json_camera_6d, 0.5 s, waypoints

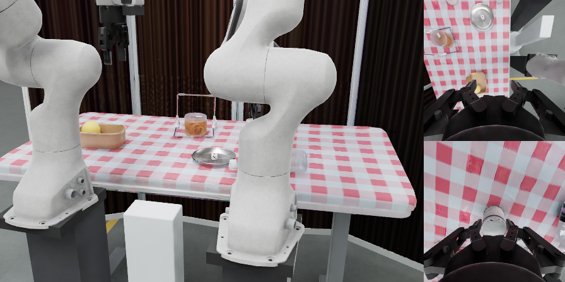R 144 -49 1477, -2 94 33, 10 33 -94, 61. L -285 -238 1278, -1 95 30, -26 29 -92, 85. Camera 518, 0 -94 -34
{"right": {"position": [0.144, -0.049, 1.477], "rotation": [0.994, -0.014, 0.105, 0.103, 0.332, -0.938], "gripper": 0.061}, "left": {"position": [-0.285, -0.238, 1.278], "rotation": [0.967, 0.089, -0.239, -0.255, 0.288, -0.923], "gripper": 0.085}}

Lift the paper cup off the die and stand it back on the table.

{"right": {"position": [0.146, -0.049, 1.481], "rotation": [0.996, -0.026, 0.081, 0.085, 0.336, -0.938], "gripper": 0.078}, "left": {"position": [-0.285, -0.238, 1.278], "rotation": [0.967, 0.089, -0.239, -0.255, 0.288, -0.923], "gripper": 0.085}}
